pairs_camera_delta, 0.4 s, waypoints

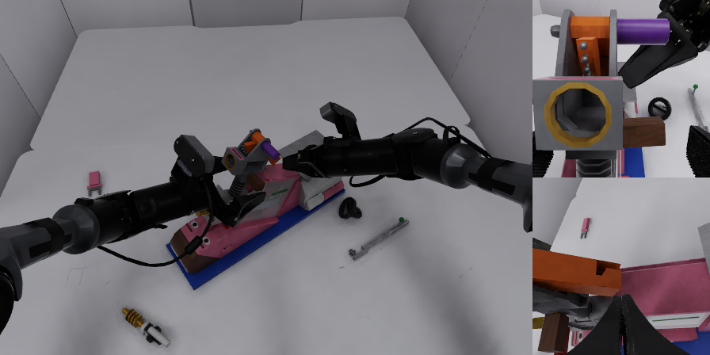R 44 -27 675, -80 4 59, 59 8 80, 0. L -41 4 642, 76 -22 61, 59 62 -51, 89. Camera 688, 0 -64 -77

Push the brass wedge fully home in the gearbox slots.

R: position x=+0 y=+0 z=+0 | L: position x=+1 y=-1 z=+3 rotation rx=+0.0 ry=+0.0 rz=+0.1 grip=-1
